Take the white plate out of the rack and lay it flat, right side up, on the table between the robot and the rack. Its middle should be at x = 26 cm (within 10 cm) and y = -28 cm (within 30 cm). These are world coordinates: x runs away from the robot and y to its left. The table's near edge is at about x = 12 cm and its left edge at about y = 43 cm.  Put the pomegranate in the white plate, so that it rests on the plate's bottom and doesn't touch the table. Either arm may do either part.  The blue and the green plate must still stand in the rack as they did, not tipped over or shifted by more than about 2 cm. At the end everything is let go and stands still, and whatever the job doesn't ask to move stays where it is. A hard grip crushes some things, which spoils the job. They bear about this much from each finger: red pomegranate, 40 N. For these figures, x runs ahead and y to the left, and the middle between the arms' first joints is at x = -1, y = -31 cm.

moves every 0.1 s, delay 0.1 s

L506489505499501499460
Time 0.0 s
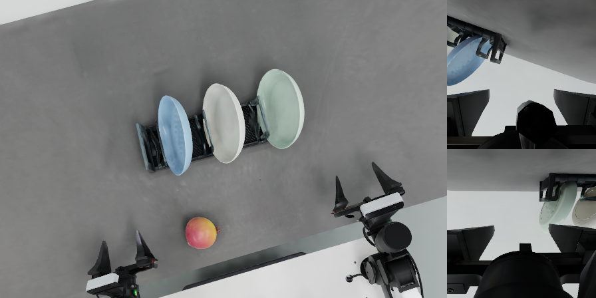C580 R577803290468518593406499467089 L440807251482525595409531474088

L512478510498503499460
L521464519498504498468
L527460525497505497487
L527467525497505496500
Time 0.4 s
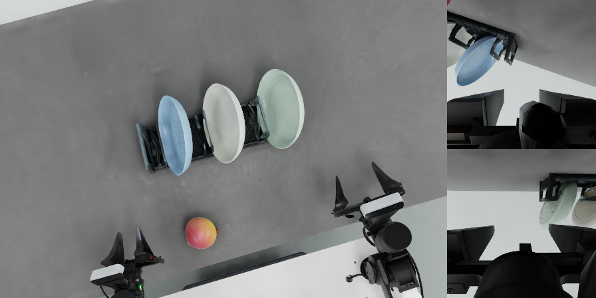C580 R577803290468518593406499467089 L449797258491533594408533480043

L525475523497504496500
L525480521496504496500
L525481522496505496500
L526484522496506496500
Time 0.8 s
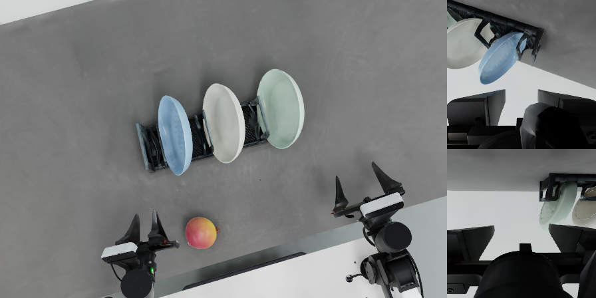C580 R577803290468518593406499467089 L460789266500539592408536485043

L527486522495506495500
L529487522495507495500
L530488522495508495500
L530490522494508495500
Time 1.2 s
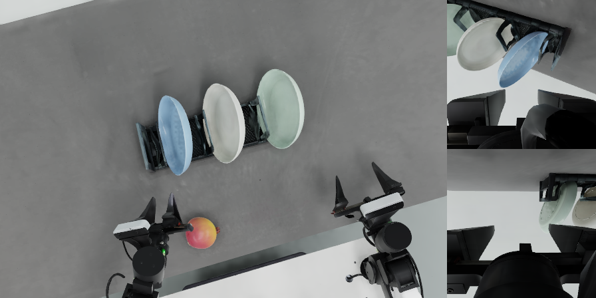C580 R577803290468518593406499467089 L470785275510545589409540490043

L531491522494508496500
L531492522494507496500
L530494522494507496500
L530494523495507495500
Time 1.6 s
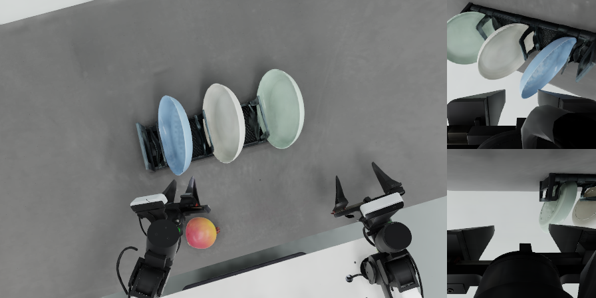C580 R577803290468518593406499467089 L482782284521551583411545495043

L531495523495507496500
L531496523495507496500
L530497523495507496500
L530499524495506497500
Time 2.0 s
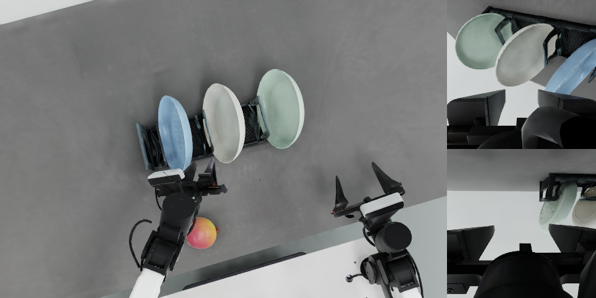C580 R577803290468518593406499467089 L493780294531555578413550499043

L530499524495506497500
L529501525496504498500
L528504526497503499500
L526505525498503499500
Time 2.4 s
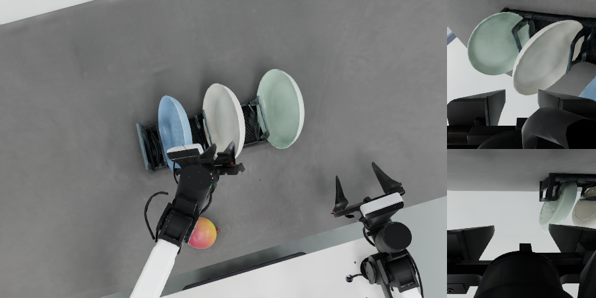C580 R577803290468518593406499467089 L504781304537558573415552502043

L516504516
L511505514
L511506516
L510508517
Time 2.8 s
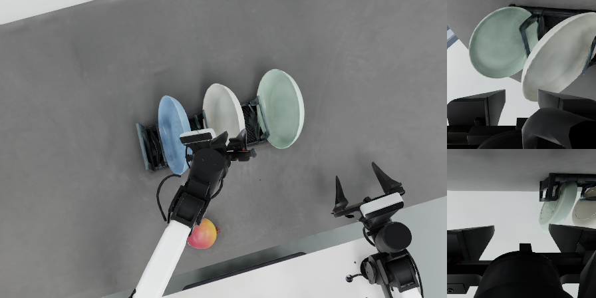C580 R577803290468518593406499467089 L509783311538558572415553502043

L507505510
L505505507
L504506507
L504508507
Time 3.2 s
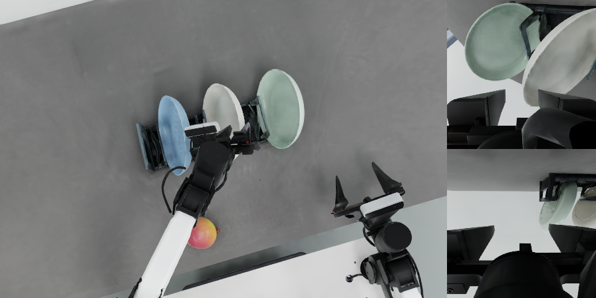C580 R577803290468518593406499467089 L510785314538558572415553502043

L503507506
L502505505
L502506505
L502507505
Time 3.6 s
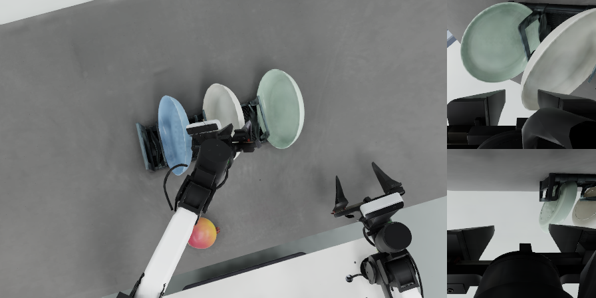C580 R577803290468518593406499467089 L511787315538558572415553502043

L502509506
L502507504
L501504503
L501502502
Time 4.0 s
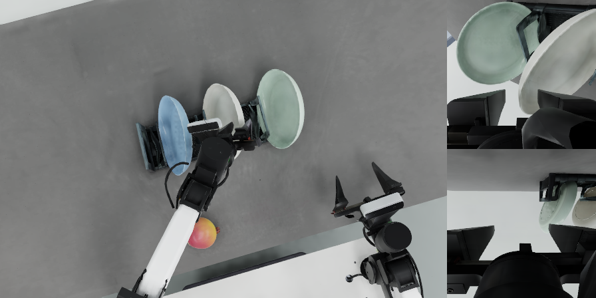C580 R577803290468518593406499467089 L511788316538558572415553502043

L501503502
L501503502
L501502502
hold
hold
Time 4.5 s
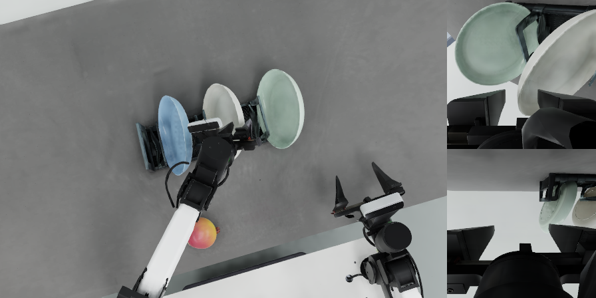C580 R577803290468518593406499467089 L511789316538558572415553502043

hold
hold
hold
L501501500500500500460
L502502500500500500460
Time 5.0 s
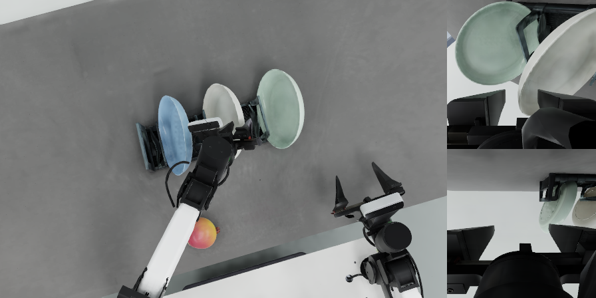C580 R577803290468518593406499467089 L511789317539558572415553503018

L502501500500500500473
L501501500499500500492
L499503499
L499503499
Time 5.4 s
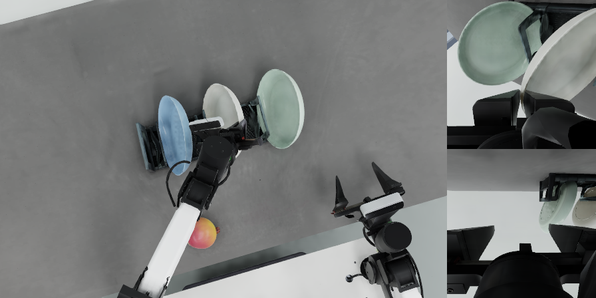C580 R577803290468518593406499467089 L512789317539558572415553504005

L499503499
L499502499
L501497500
L504491500
L509479501500500498497
L514467503502500497497
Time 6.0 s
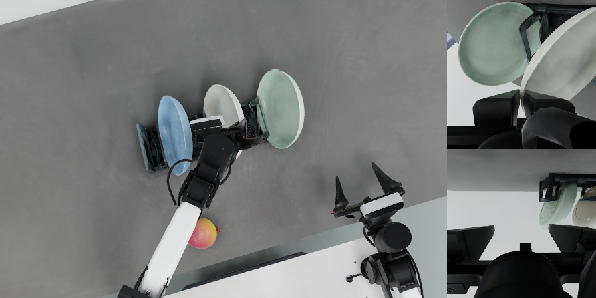C580 R577803290468518593406499467089 L513787317539560570415553501005

L519453502503501497497
L522448499
L520454485
L515463472
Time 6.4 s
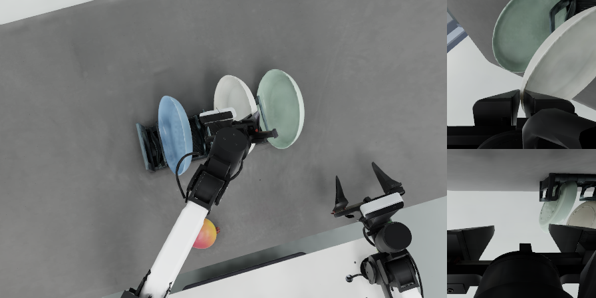C580 R577803290468518593406499467089 L521770316541557571417555504004

L507478480
L501485493
L498492502
L498494502
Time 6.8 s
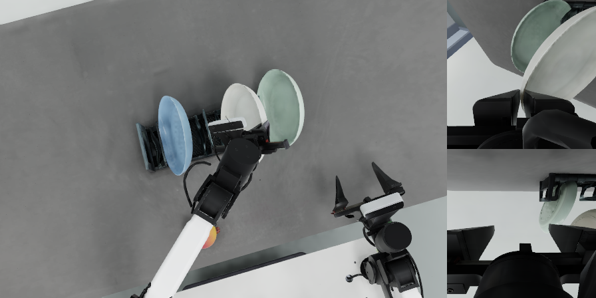C580 R577803290468518593406499467089 L523766310541559570416554503004

L499493502
L499493502
L499493502
L500494501
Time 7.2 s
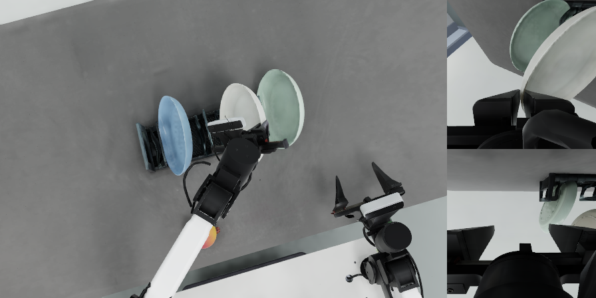C580 R577803290468518593406499467089 L523765311540558571416554503004

L500495500
L500497500
hold
hold
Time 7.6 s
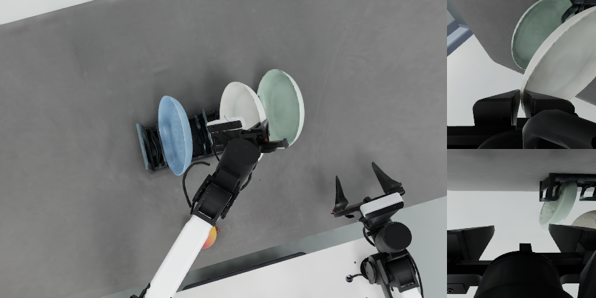C580 R577803290468518593406499467089 L523764311541557571416555504004

hold
L504499488501502502497
L509497475501503504497
L514502466503508508497
L515511465504512512497
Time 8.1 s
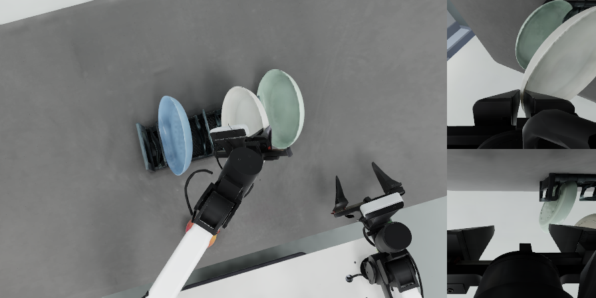C580 R577803290468518593406499467089 L526762303542556571415551509004

L509513478503510510497
L508513479504511511497
L509515474506513513497
L512519469507516515497
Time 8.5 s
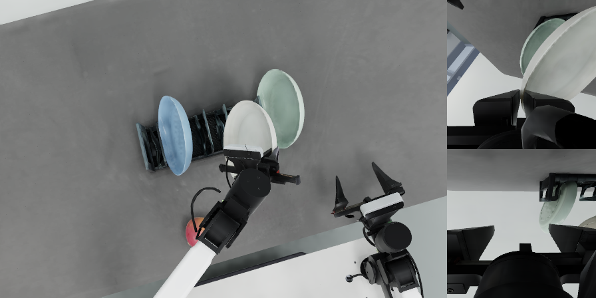C580 R577803290468518593406499467089 L530768291545559567411535528004

L511520471507516515497
L508521474507515515497
L507521474507516515497
L506522475507516515497
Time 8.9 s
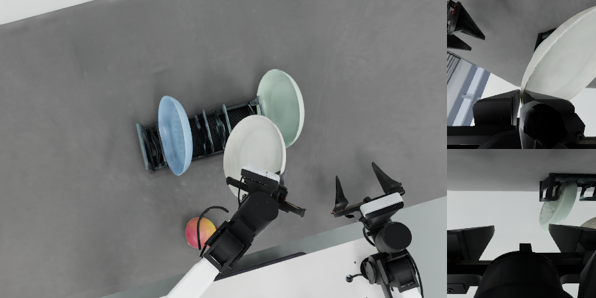C580 R577803290468518593406499467089 L533774282547562563413519546004

L505522476507516516497
L503523477507516516497
L502523478507516515497
L500524479507516515497
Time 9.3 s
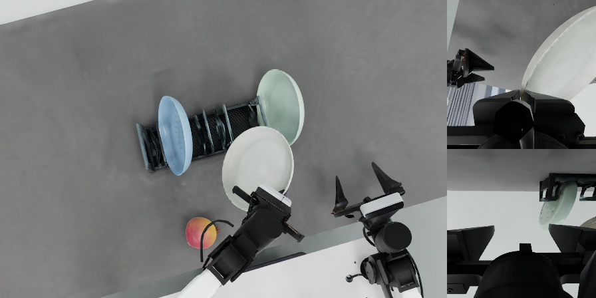C580 R577803290468518593406499467089 L534782273547566559423498564004

L500524479507516515497
L499525480507516515497
L498526480507516515497
L497526481507516515497
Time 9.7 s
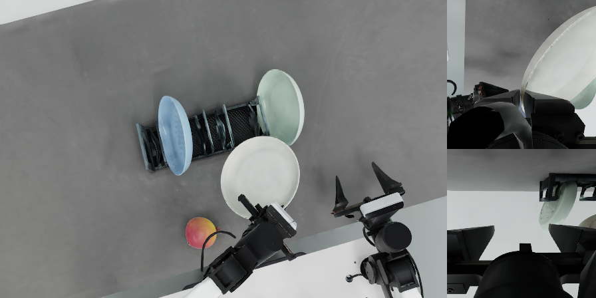C580 R577803290468518593406499467089 L533791265547570555440479577004

L496526482507516515497
L495527483507517515497
L494528484507517515497
L494529484507516515497
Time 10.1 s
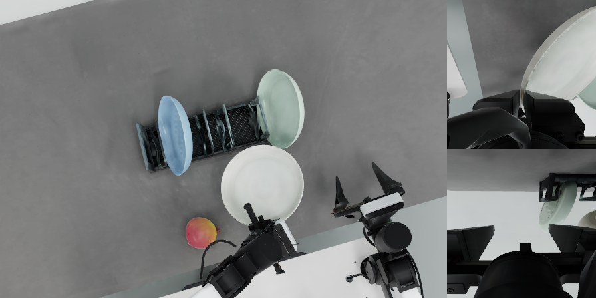C580 R577803290468518593406499467089 L531801259545574551463463585004

L494530484507516515497
L496534486506513512497
L498537487505510509497
L499532490503507507497
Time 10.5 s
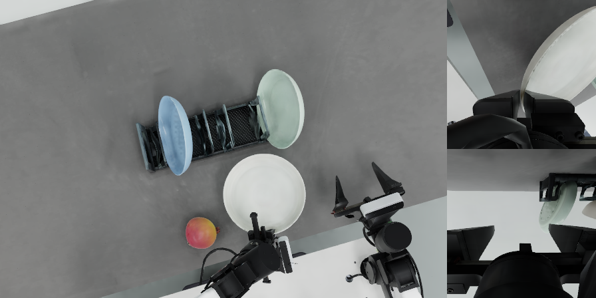C580 R577803290468518593406499467089 L529813254541576549485452587004

L501528493501504504497
L501525496
L501524496
L500515497
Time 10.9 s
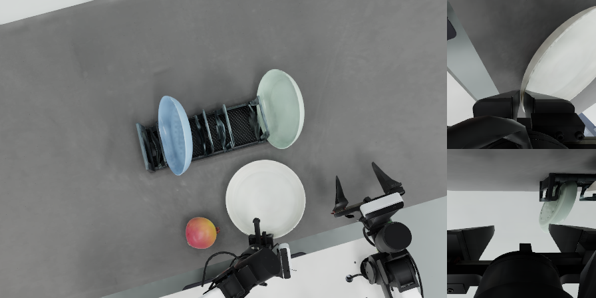C580 R577803290468518593406499467089 L529822252541577549489451586004

L500513497
L499514498
L498516497
L498513497
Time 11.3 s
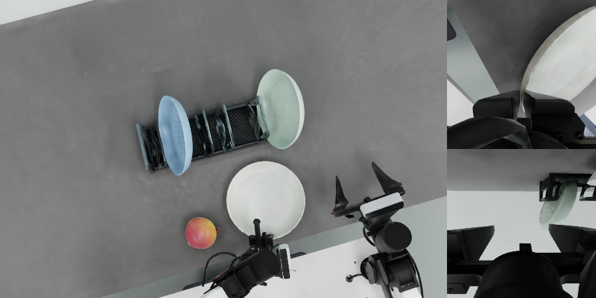C580 R577803290468518593406499467089 L530826252541577549489450586004

L499510497
L499510497
L498511497
L497512497
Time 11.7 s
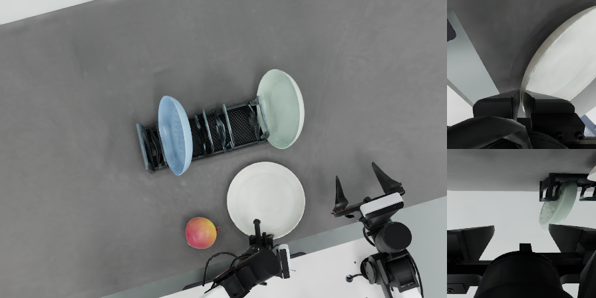C580 R577803290468518593406499467089 L530828252541577549489450586004

L498510497
L497509497
L497508496
L496508495
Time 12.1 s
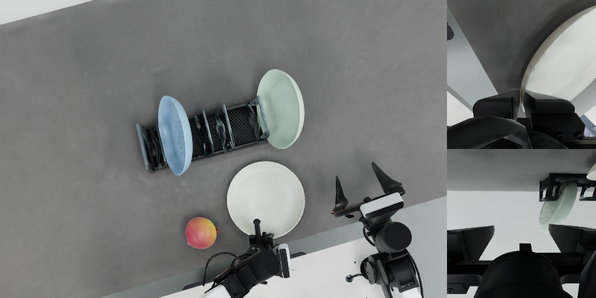C580 R577803290468518593406499467089 L530829253541576551489449585004

L496508495
L496508495
L496507496
L496507496
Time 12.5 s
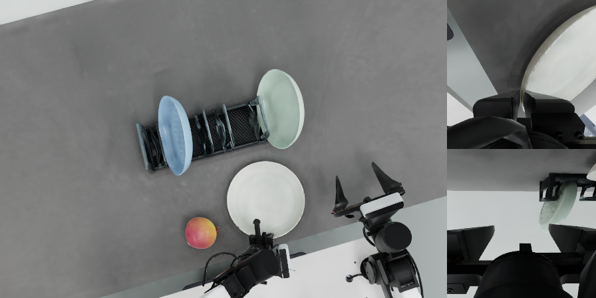C580 R577803290468518593406499467089 L530829253542575551489449585004

L496506496
L497506496
L497505496
L497505497
L497504497
L497504497
L497504497
L498504497
L498504497
L498503497
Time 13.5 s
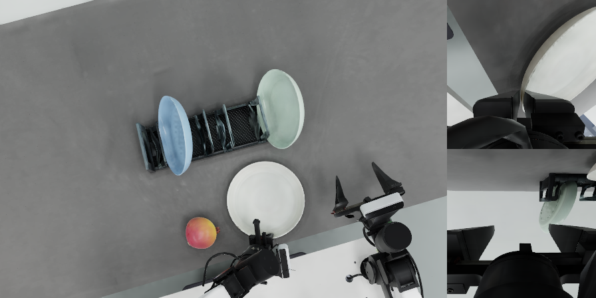C580 R577803290468518593406499467089 L530829253542575551488449585004

L498503497
L498503497
L498503497
L498503498
L499503498
L499503498
L499503498
L499503498
L499503498
L498500497499501501540
L497496496499501501540
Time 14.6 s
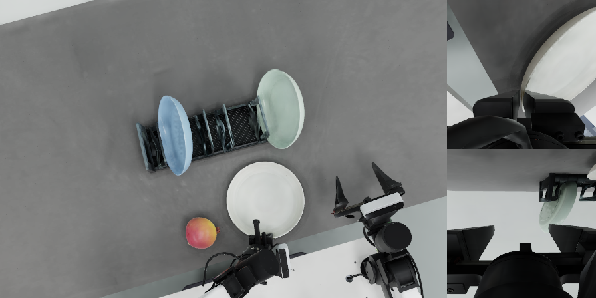C580 R577803290468518593406499467089 L529830252540577549488451586015

L496484496501501499540
L493479493501502500540
L481468494500497495540
L474454499501491487526
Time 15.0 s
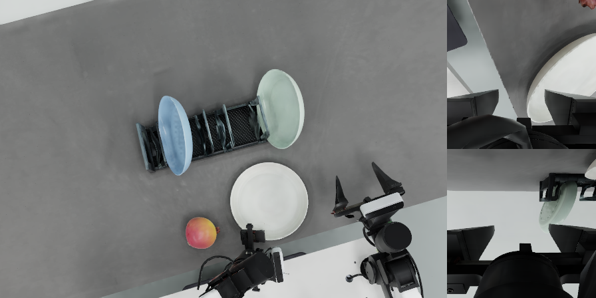C580 R577803290468518593406499467089 L522827246537582543489458590078

L475452507502488482511
L477462508501488483500
L486470509503492486500
L485470510504491485500
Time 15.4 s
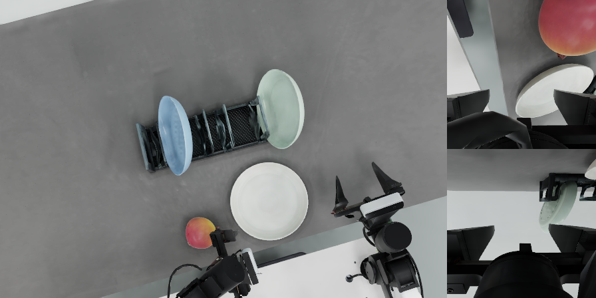C580 R577803290468518593406499467089 L509818244541580544469468589088

L480469511503489483500
L488472512505492487500
L487474511505492487500
L478473512504489485500
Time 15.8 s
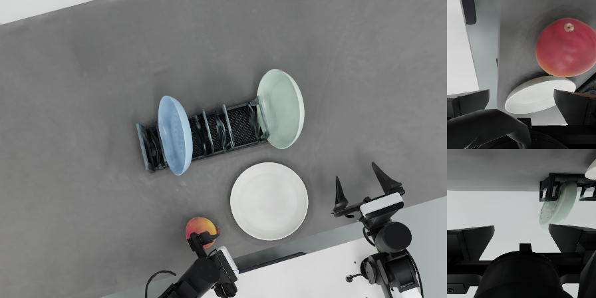C580 R577803290468518593406499467089 L498815242546577544451481585088

L484474513506492487500
L484476513506493488500
L479477513506492488500
L479477513507492489500
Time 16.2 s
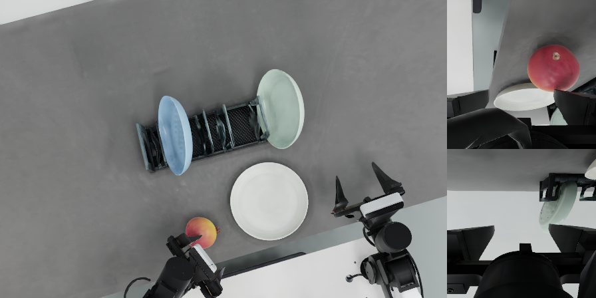C580 R577803290468518593406499467089 L490813242550574546439492579088

L484482514508495492500
L487486515509497494500
L489487516510498496500
L492485517512498497500
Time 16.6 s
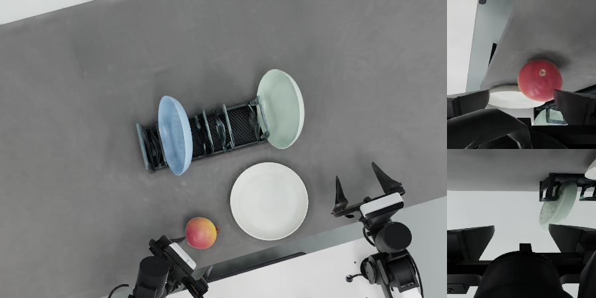C580 R577803290468518593406499467089 L484814241552572546432503573088

L493484517512499498500
L494483518513499499500
L494484518513500499500
L493485517513500500500
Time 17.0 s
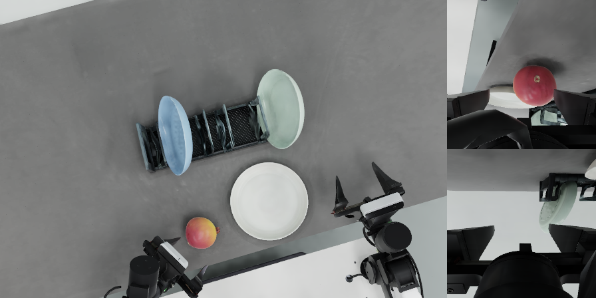C580 R577803290468518593406499467089 L481815241554571546430507571088

L493484518513500500500
L495484518513500501500
L497483517513500501500
L498482517513501502500
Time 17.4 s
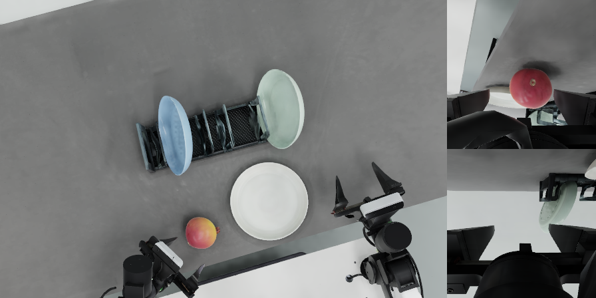C580 R577803290468518593406499467089 L480816242554570547429509570088

L498482517513501502500
L498482517513501503500
L498482517514501503500
L498485515512500502500
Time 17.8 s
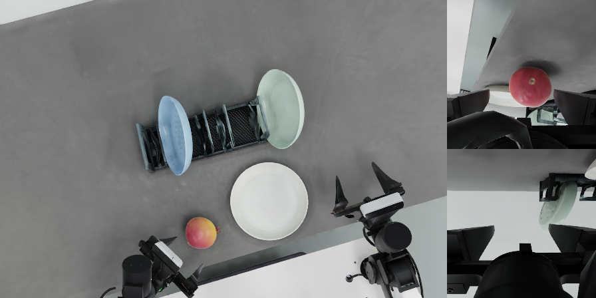C580 R577803290468518593406499467089 L479814243554568550429505571088

L499490510507500501500
L499494506504500501500
L499497503
L500499502
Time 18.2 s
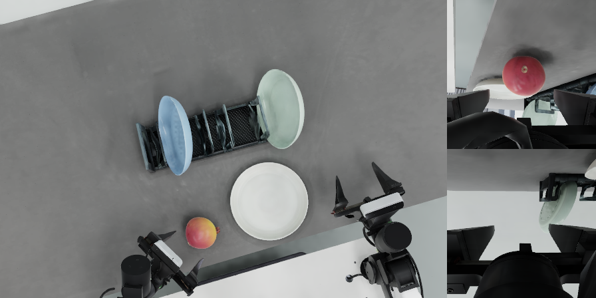C580 R577803290468518593406499467089 L479812246554565553430500571088

hold
hold
hold
hold
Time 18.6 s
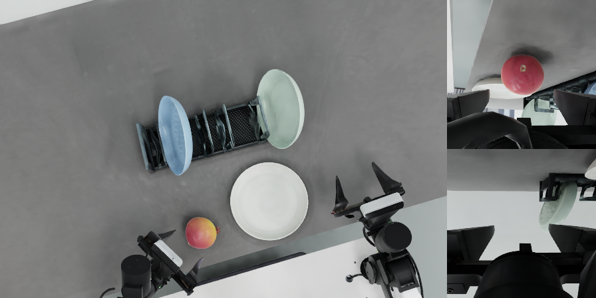C580 R577803290468518593406499467089 L479812246553565554430499571088

L506511506
L510521510
L509523511
L508516511
L508512510
